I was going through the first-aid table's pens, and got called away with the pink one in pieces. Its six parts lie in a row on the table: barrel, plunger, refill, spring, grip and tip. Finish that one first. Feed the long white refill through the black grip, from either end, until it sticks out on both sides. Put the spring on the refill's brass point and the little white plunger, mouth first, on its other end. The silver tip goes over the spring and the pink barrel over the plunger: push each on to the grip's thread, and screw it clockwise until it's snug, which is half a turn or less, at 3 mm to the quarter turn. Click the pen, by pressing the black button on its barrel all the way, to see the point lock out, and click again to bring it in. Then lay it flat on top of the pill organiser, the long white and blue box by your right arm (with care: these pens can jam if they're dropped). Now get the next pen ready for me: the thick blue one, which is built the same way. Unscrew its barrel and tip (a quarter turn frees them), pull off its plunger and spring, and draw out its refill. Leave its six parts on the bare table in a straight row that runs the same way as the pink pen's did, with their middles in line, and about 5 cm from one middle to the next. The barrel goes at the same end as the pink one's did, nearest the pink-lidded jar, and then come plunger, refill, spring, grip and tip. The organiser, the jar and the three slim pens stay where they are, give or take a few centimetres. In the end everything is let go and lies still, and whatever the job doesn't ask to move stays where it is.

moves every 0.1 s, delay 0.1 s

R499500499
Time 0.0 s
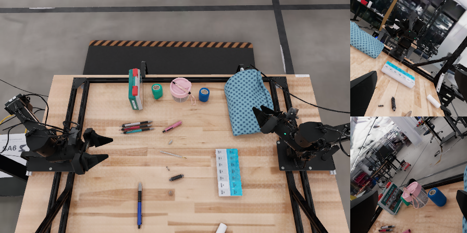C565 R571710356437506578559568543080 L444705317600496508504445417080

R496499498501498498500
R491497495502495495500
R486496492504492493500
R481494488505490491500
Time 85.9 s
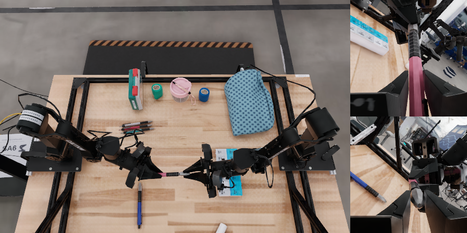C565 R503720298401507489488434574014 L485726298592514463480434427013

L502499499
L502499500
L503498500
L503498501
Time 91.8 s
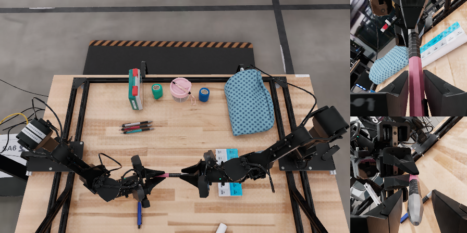C565 R501721298404527504520562576029 L487725299595514529512569429013

R495500500512489489500
R495500501512489489500
R495500500511489489500
R495502500512491488500
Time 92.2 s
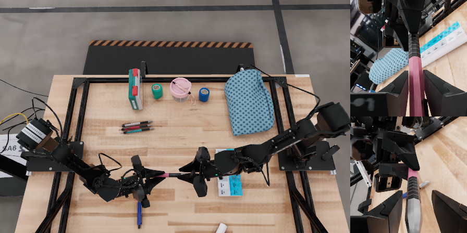C565 R499722299409542495516546587029 L487725299595514529512569429013

R495501499512492488500
R497500499507496492500
R498499500506496493500
R497500500507495492500
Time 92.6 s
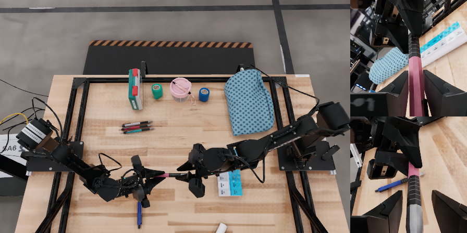C565 R497722298416554494515534593029 L487725299595514529512569429013

R497500500508495492500
R497501500507496492500
R497500501507497493500
R497500501507497493500
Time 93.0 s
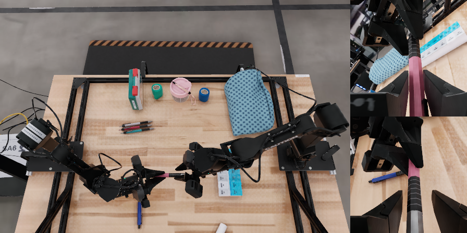C565 R496722298424564494511522597029 L487725299595514529512569429013

R498500500506497494500
R498501500505498494500
R498501500506498494500
R497500500506498494500
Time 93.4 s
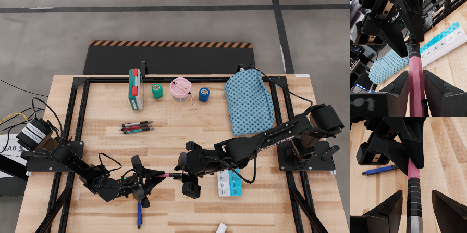C565 R496723298430571497509513599029 L487725299595514529512569429013

R498500500506498494500
R499501500504499495500
R498500500504499496500
R498501500505498494500
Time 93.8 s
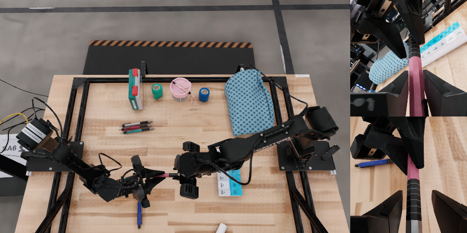C565 R495723299435576500508506599029 L487725299595514529512569429013

R497499500506498494500
R498500501506498494500
R498500500505498496500
R499500500502499498471
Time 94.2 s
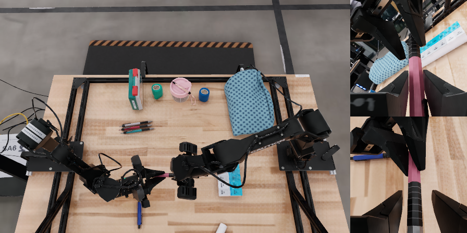C565 R494723299441581504504498600029 L487725299595514529512569429013

R500500500501500499471
R499499501500500500482
R499499501500500500488
R499499501500501500488
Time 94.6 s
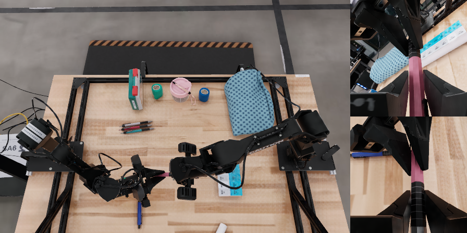C565 R494723298442581504504497600013 L487725299594514530513569429013

R500500500500501501488
L501499500500500500518
L500500500500500500518
L500499500500500500515
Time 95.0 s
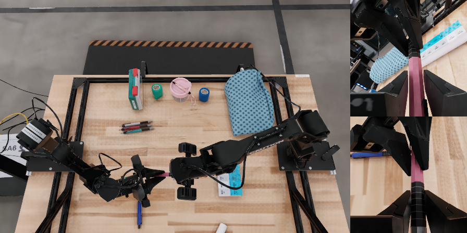C565 R494723299442581505504497600013 L487725299594514530512569429027

hold
hold
hold
hold
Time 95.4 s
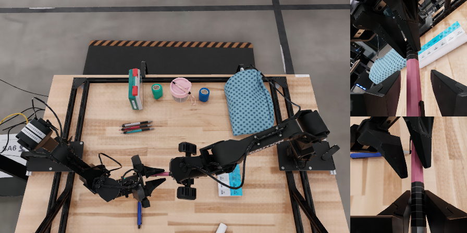C565 R494723299442581505504497600013 L487725299594514529512569429029

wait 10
R506498499
R522493498
R539488496
R548488496
R546492499
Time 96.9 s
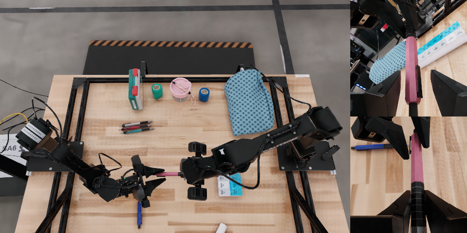C565 R507719297441581505504497600013 L487725299594514529512569429029

R532496500
R514498501
R503499500
hold
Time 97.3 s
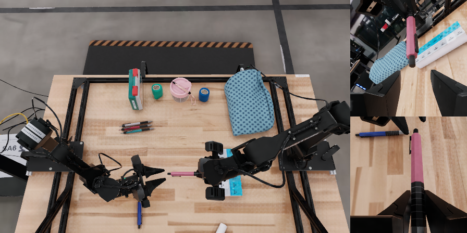C565 R515717297441581505504497600013 L487725299594514529512569429029

hold
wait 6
L500501500500500500471
L500501500500500500471
L500500500500500500483
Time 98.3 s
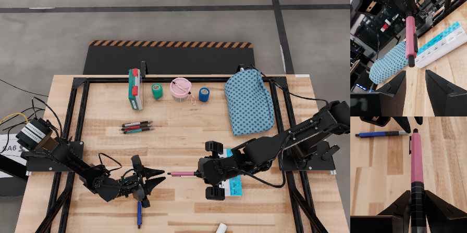C565 R515717297441581505504497600013 L487725299595514529512569429000

hold
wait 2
L503499502
L505498503
L504498502
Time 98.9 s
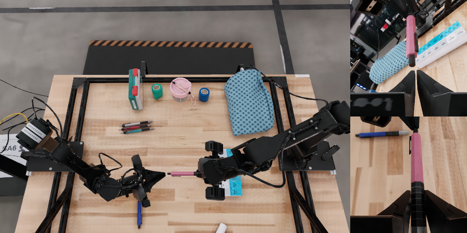C565 R515717297441581505504497600013 L488725300594514530512569429000

L504498502
L505497501
L503499500
L503499500
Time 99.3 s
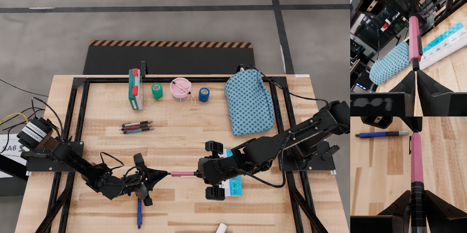C565 R515717297441581505504497600013 L490725300594514530512569429000

L504498500
L504498500
L504498500
L504498500
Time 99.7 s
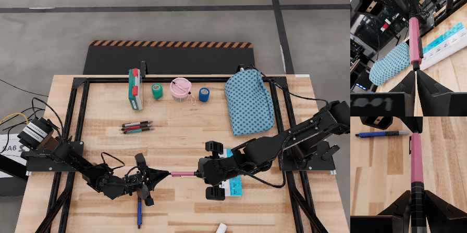C565 R515717297441581505504497600013 L491724300594514530512569429000

L504499499
L503499500
L502499500
hold
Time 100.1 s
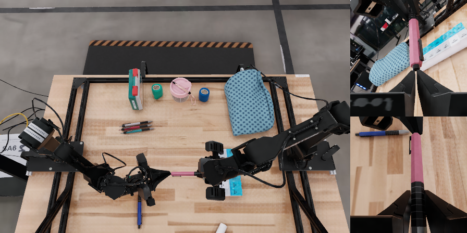C565 R515717297442581505504496600013 L492724300594515530512569429000

L500499499
L498500500
L497500500
L496501500
L497500500
L497501500
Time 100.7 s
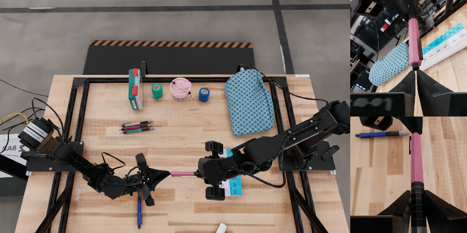C565 R515717297441581505504497600013 L491725300594514530512569429000

L497501501
L496500500
L496500500
L497501500
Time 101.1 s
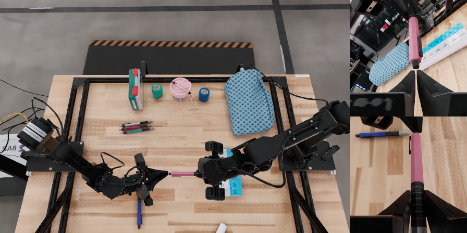C565 R515717297441581505504497600013 L490725300595514529512569429000

L498501500
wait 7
L502499500
L504499500
L506499499
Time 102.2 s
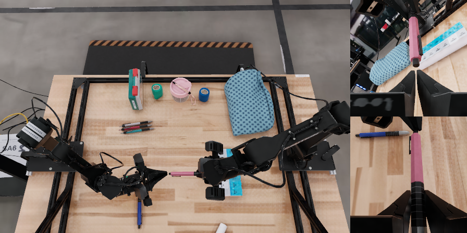C565 R515717297441581505504497600013 L490724300594514530512569429000

L506499499
L506498500
L505499500
L504499499
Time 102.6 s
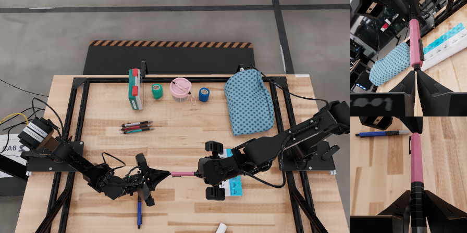C565 R515717297442581505504496600013 L492724300594515530512569429000

L502498499
L502498500
L500499500
L498500499
L497500500
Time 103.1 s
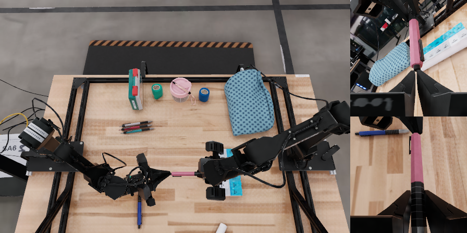C565 R515717297441581505504497600013 L492724300594515530512569429000

L497500499
L497501500
L497501500
L497501501
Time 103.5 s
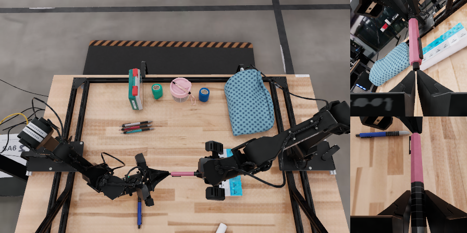C565 R515717297441581505504497600013 L490724300594514530512569429000

L497501501
L497500500
L498500499500500500526
L497501500500500500526
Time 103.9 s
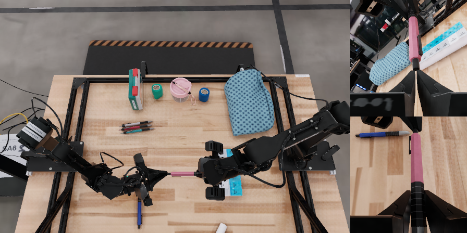C565 R515717297441581505505497600013 L489724300594514530512569429006

L497501500500500500520
L497501500
L498500500
hold
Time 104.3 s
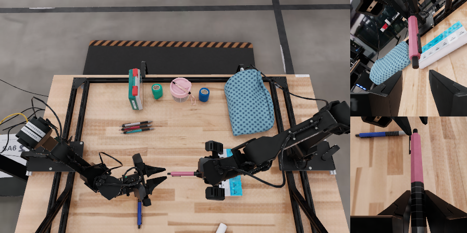C565 R515717297441581505505497600013 L488725300594514529511570429026

hold
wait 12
R501501501
R502504500499502498490
R504508499498505497490
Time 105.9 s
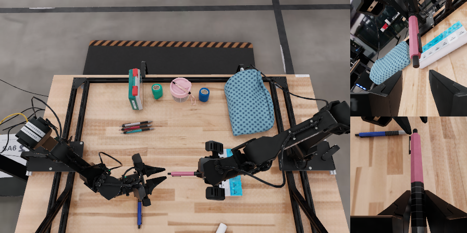C565 R515718298442581506505497600013 L488725300594514529512569429026

R507510498498507496490
R510513499498509495490
R512516499498512495490
R514518500499514495490
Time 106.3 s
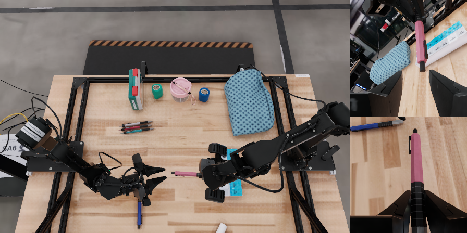C565 R519722297448585511518499598013 L488725300594514529512569429026

R515519500499516495490
R517520500500517494490
R519519501500518495490
R520519502501518496490
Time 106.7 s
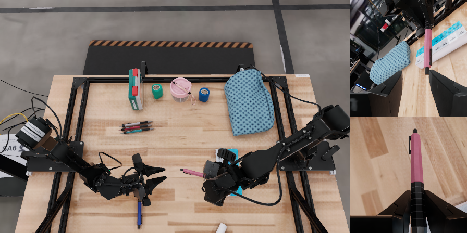C565 R526730298458588522540496591013 L488725300594514529512569429026

R520518503503519498490
R520517504504519499490
R521515505505519500490
R520512505505519501490
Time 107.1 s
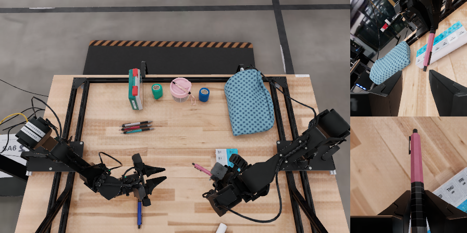C565 R534736299467587537562490577013 L488725300594514529512569429026

R519510506506518503490
R518509506507517504490
R517507506507516506490
R515504506507514507490
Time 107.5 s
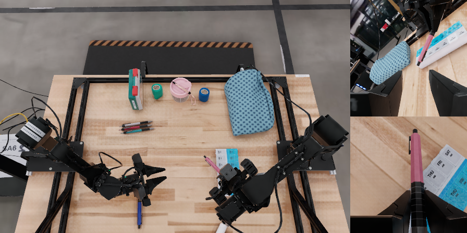C565 R541739301473580553580488559013 L488725300594514530512569429026

R514503506507513507490
R513502506507511507490
R511501505507509508490
R509500504506508508490
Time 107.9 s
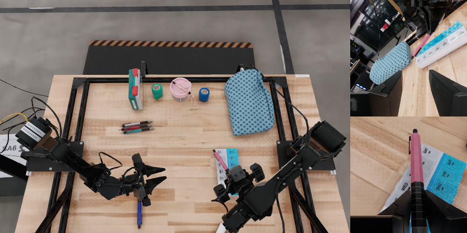C565 R546740304474572565589492545013 L488725300594514530512569429026

R507500503505507508490
R506499503504505507490
R505500502504504505490
R503499501503503504490
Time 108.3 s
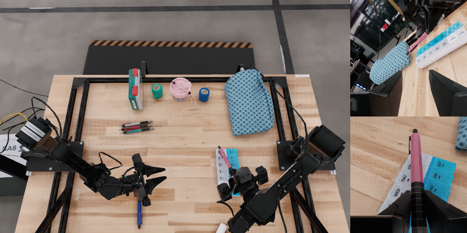C565 R549739305473564571593498537013 L488725300594514530512569429026

R501500501501502502490
hold
hold
hold
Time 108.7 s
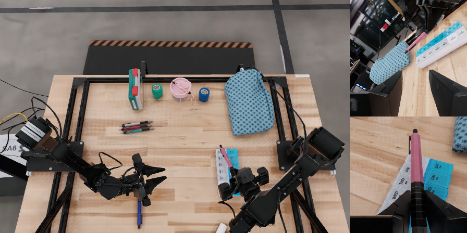C565 R549739305473563573593500536013 L488725300594514530512569429026

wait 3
L501501498499500500500
L502504497497500501500
L503504496495500501500
L504507494494501502500
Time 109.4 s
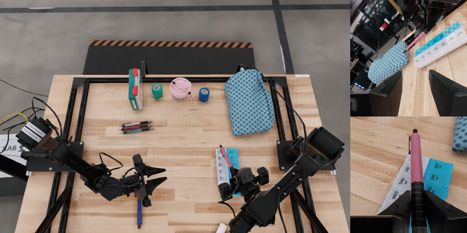C565 R549739305473563573593499536013 L489726299594516529511567427026

L505509492493501502500
L506510490492500503500
L507511490491500504500
L507512490490500504500
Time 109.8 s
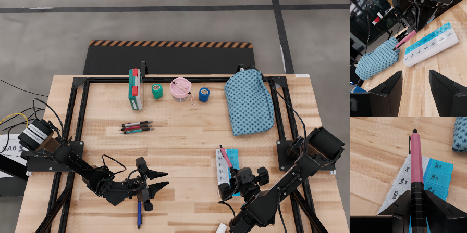C565 R549739305473563573593500536013 L491730296593523527509559420026

L506514489489499504500
L506515488488498505500
L505516487487498506500
L505516487486497506500
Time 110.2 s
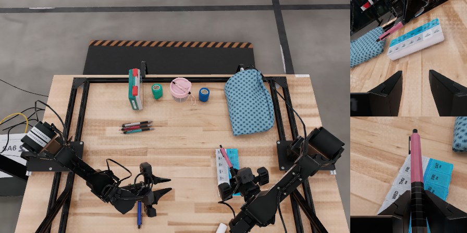C565 R549739305473563573593500536013 L493736291591534525507546412026

L504517487485496507500
L502518488485495508500
L501518488485494508500
L500517489485492508500
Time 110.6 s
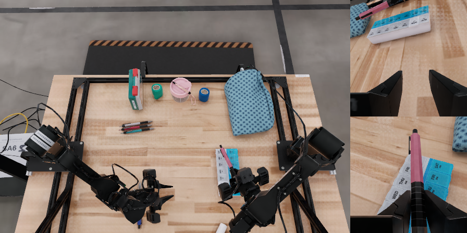C565 R549739305473563573593499536013 L494743286585548523510528405026

L498517490485491508500
L496517490485490508500
L495516491485488508500
L494515492486487509500
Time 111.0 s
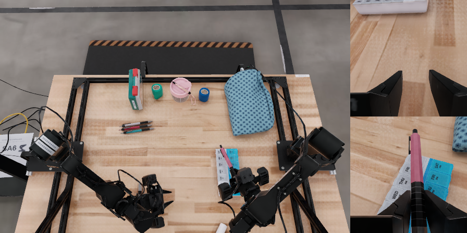C565 R549739305473563573593499536013 L492750282575561524523510403026

L492514493487486509500
L490513494487484509500
L489512496489483508500
L488510497489482508500
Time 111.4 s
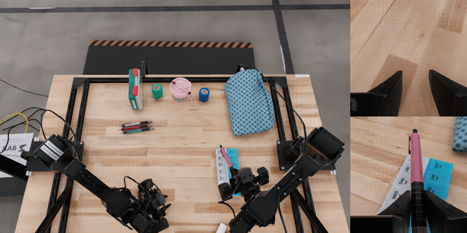C565 R549739305473563573593499536013 L488755280561574528543498410026

L487508498490482508500
L485506498492481507500
L484504499493480507500
L484503500494480506500
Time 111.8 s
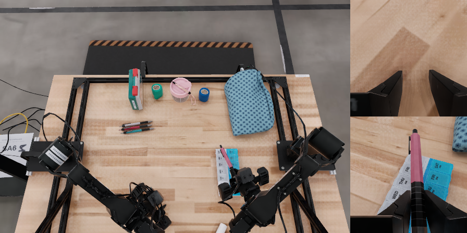C565 R549739305473563573593499536013 L482758279546582534566494425026

L484501501495480506500
L483500501497480505500
L483498503498480505500
L484496503499481504500
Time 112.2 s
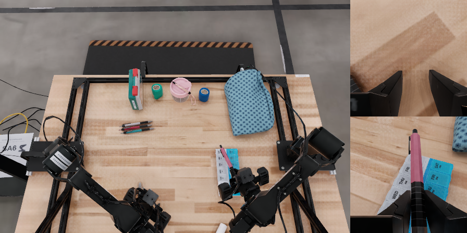C565 R549739305473563573593499536013 L475757280529587541584496446026

L484495503500481503500
L484495503501482502500
L485494503501483502500
L487493503502484502500
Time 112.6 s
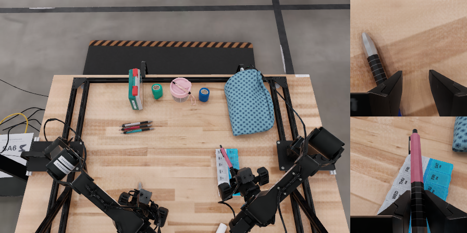C565 R549739305473563573593499536013 L470755281516587547595499469026

L487492502502485502500
L488493502502487501500
L490493503502488500500
L491494503503490500500
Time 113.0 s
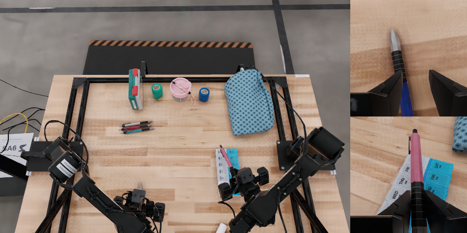C565 R549739305473563573593499536013 L465752282506585552599501487026

L493495502502492500500
L494496501502494501500
L496497501501495500500
L497498500501497500500
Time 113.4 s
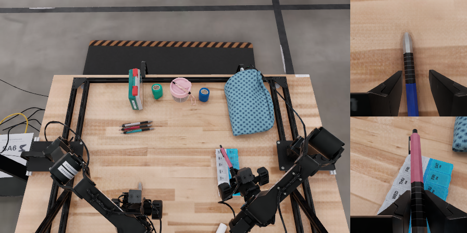C565 R549739305473563573593499536013 L463751283500584555600502497026

hold
hold
hold
hold
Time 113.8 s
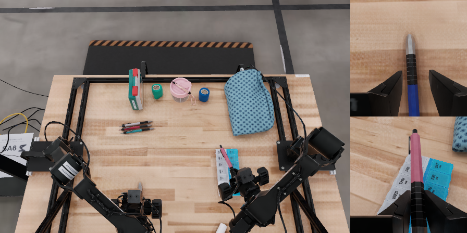C565 R549739305473563573593500536013 L462750283500583555600501498026

hold
R500505498500506500490 L499506501499498499500
R499510496499513500490 L498512501498497499500
R499508497499512499490 L499510501498498499500
R498509498499513499490 L498509501498498499500
R498512496499515499490 L497512502498497499500
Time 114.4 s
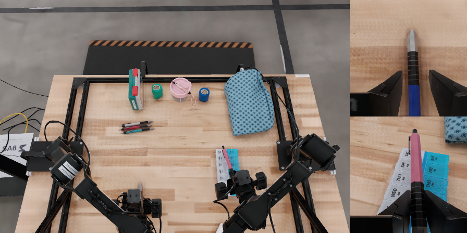C565 R549743304485564576598498521013 L461754283499584554600501501026

R499509497499512499490 L499509502
R499509497499510499490 L500507500
R498511497499511499490 L499507500
R499510497499509499490 L499506500
